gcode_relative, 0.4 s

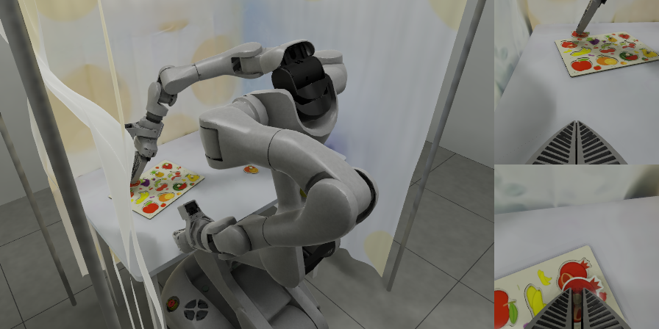R 393 188 57, 9 45 -89, 98 -19 0, 10. L 44 238 61, 79 -8 -60, -10 -99 0, 0. Base. Camera -710 673 895, 59 -57 -56, -69 -72 0

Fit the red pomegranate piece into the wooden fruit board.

T1 G91 G1 X-1.1 Y23.6 Z-7.5 A0.0 B0.2 C3.6 S4.3
